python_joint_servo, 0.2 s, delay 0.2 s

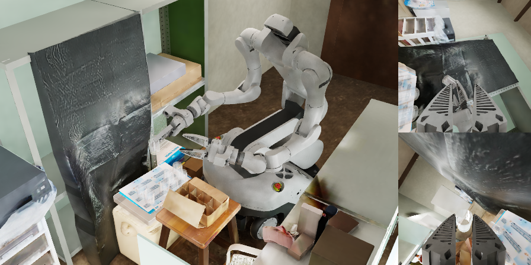R joints -68 2 2 -121 59 -27 -6, 610 -120 186, 95 28 -13, 5 -55 -84, 51. L joints 63 -2 -12 -105 -71 54 -25, 533 13 226, 68 -71 17, -28 -4 96, 63. Camera 1290 1246 1272, -46 -68 -56, -83 56 0
right.servo_j([-1.195, 0.030, 0.039, -2.104, 1.024, -0.471, -0.110])
right.gripper.move(0.051)
left.servo_j([1.093, -0.033, -0.210, -1.835, -1.241, 0.951, -0.439])
left.gripper.move(0.063)

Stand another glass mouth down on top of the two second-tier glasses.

right.servo_j([-1.290, 0.070, 0.071, -2.061, 1.184, -0.438, 0.147])
right.gripper.move(0.038)
left.servo_j([1.093, -0.033, -0.208, -1.834, -1.237, 0.947, -0.439])
